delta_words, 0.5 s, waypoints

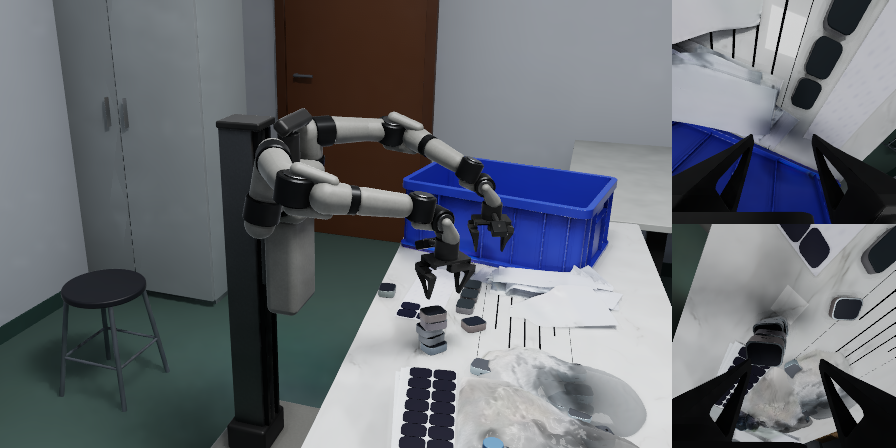R 255 722 1508, -2 100 1, 91 2 42, 82. L 438 750 1857, 0 100 0, -100 0 -3, 71. Base. Camera 871, 0 34 94, 100 0 0

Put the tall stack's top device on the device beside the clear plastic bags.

R left 19 up 10 near 25 cw 1 tipright 1 open 1 L tipaway 0 open 1 B500500499
